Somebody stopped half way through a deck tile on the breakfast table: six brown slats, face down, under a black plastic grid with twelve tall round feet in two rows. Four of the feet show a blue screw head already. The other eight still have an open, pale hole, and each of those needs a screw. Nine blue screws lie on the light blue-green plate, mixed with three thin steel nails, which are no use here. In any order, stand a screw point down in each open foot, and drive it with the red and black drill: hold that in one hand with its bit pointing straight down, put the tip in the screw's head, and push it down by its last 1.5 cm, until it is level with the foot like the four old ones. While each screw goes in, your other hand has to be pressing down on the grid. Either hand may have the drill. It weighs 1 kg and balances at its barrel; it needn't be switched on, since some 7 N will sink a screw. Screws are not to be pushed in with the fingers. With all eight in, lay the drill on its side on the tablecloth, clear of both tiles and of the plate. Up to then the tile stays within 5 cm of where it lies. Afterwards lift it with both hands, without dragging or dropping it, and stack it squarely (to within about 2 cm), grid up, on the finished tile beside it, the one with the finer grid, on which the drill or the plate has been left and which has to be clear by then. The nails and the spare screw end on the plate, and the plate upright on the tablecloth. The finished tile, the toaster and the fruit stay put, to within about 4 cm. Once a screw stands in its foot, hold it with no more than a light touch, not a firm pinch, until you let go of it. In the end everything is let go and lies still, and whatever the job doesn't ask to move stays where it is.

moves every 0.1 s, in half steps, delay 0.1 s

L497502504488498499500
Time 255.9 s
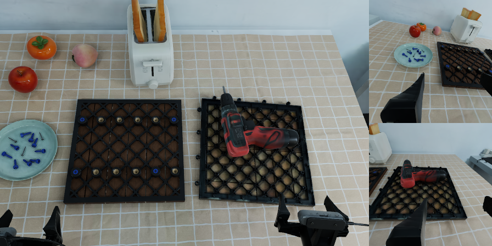C562 R583681302509538592600495493100 L430681290501539592599484506100

L494504506476496497500
L487504514459490495500
L481504519448484492500
L474510528442478490460
L470514529443476487460
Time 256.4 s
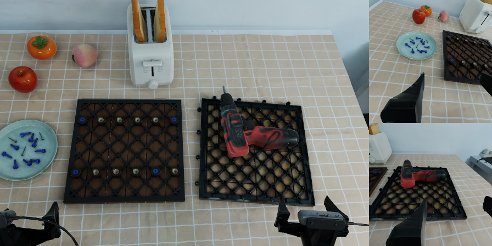C562 R583681302509538592600495493100 L427682293497563577597484517086

L470516532447474485460
L470514532452474483460
L472514533457474484468
L472516533461474482484
L472516533465474482500
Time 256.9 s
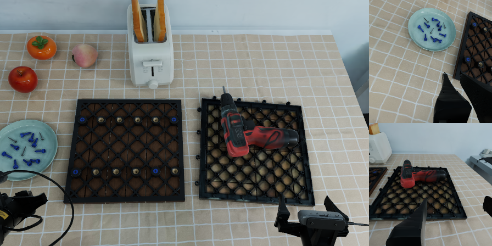C562 R583681302509538592600495493100 L421685299492584553591485538024

L470516532466476484500
L472514533471476484500
L474514532471476484500
L474516532474476485500
L474514532475476484500
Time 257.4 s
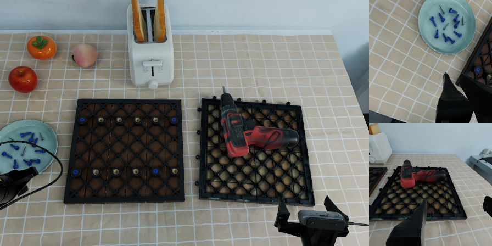C562 R583681302509538592600495493100 L415688306494595532583487555022

L474514532478476485500
L474514532478476485500
L474514532479478486500
L476514531479478486500
L476516531482478487500
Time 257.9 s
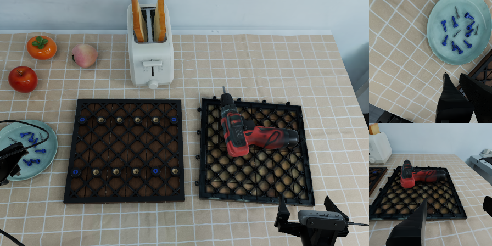C562 R583681302509538592600495493100 L408690313498599517573490568022

L476514531482478487500
L476514531484478486500
L476514531484480486500
L476514531484480488500
L476514531484480488500
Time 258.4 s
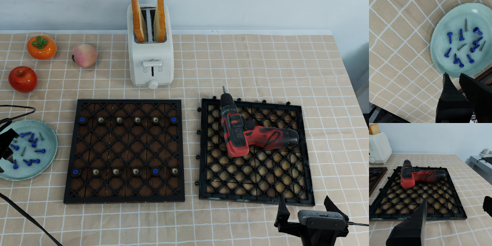C562 R583681302509538592600495493100 L402693321503600507562493578022

L476514531487480489500
L476514531487482489500
L476514531487482489500
L476512531487482489500
L478512530490482490500
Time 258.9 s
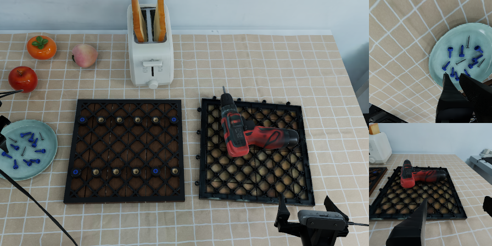C562 R583681302509538592600495493100 L396696329509600499552496585022

L481512528490484490500
L486516521491488491500
L491518516491490491500
L497524506492494493500
L501526502492496493500
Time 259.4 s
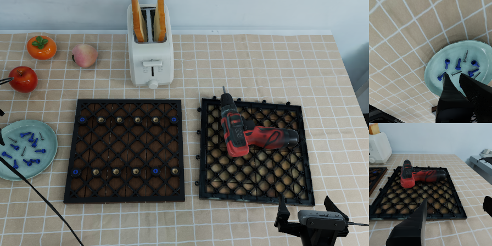C562 R583681302509538592600495493100 L391699334513599495545499589022

L504518500494498494500
L504508500
L504502500
L505500497
L505500497
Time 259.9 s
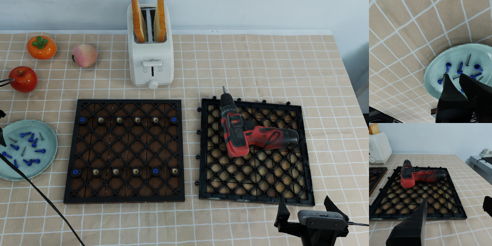C562 R583681302509538592600495493100 L391702334514599493544500590022

L504500498
hold
hold
hold
hold
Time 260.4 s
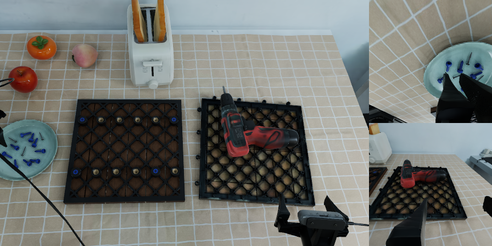C562 R583681302509538592600495493100 L391702334516598492544500590022

L500504500
L499508503
L499522503
L497534504501498502500
L498544505
L497550504
L499544503
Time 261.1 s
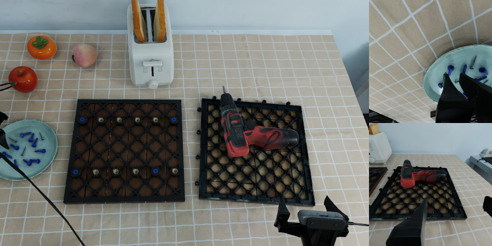C562 R583681302509538592600495493100 L391707334516598492543501590022

L501536502
L501522502
L503514501
L502508499
L502508499
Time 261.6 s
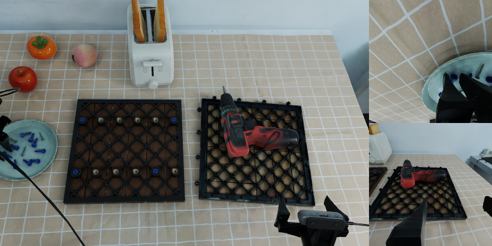C562 R583681302509538592600495493100 L391712335516598492543500590022

L502506499500500500495
L502506499500500500495
L503506501500500500495
L502504499500500500495
L500504500500500500495
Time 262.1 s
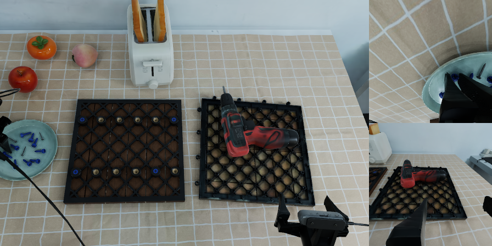C562 R583681302509538592600495493100 L391712334516598492542501591016

L500504500500500500495
L500504500500500500495
L501504502500500500495
L501504502500500500495
L500504500500500500495
